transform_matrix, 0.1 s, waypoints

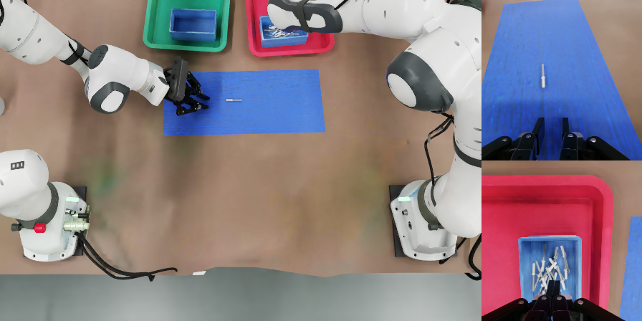R 539 -150 80, 1 0 -100, -100 -10 -1, 2. L 314 103 17, -7 -69 -72, -99 11 0, 24. Camera -158 -23 1257, 23 1 -97, 0 -100 -1
right matrix: 0.098 -0.995 0.014 0.539 -0.995 -0.098 -0.003 -0.150 0.004 -0.014 -1.000 0.080; gripper: 0.002
left matrix: -0.076 -0.994 -0.072 0.314 -0.712 0.105 -0.695 0.103 0.698 -0.002 -0.716 0.017; gripper: 0.024

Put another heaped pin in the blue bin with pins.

right matrix: 0.118 -0.993 0.001 0.548 -0.993 -0.118 0.001 -0.146 -0.001 -0.001 -1.000 0.061; gripper: 0.000
left matrix: -0.074 -0.995 -0.071 0.314 -0.722 0.102 -0.685 0.105 0.688 0.001 -0.726 0.015
